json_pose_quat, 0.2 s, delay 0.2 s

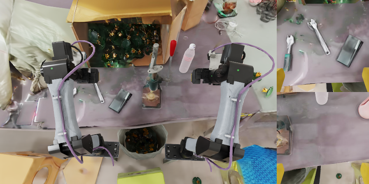R 282 -277 318, 49 -1 -87, 1 -100 1, 93. L 270 277 314, 47 1 -88, 2 -100 1, 93. Camera -114 17 929, 46 1 -89, 4 -100 0
{"right": {"position": [0.282, -0.277, 0.318], "rotation": [0.006, 0.968, 0.006, 0.251], "gripper": 0.093}, "left": {"position": [0.270, 0.277, 0.314], "rotation": [0.000, -0.970, -0.012, -0.243], "gripper": 0.093}}

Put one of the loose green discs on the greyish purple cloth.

{"right": {"position": [0.296, -0.335, 0.291], "rotation": [0.044, 0.967, -0.084, 0.237]}}
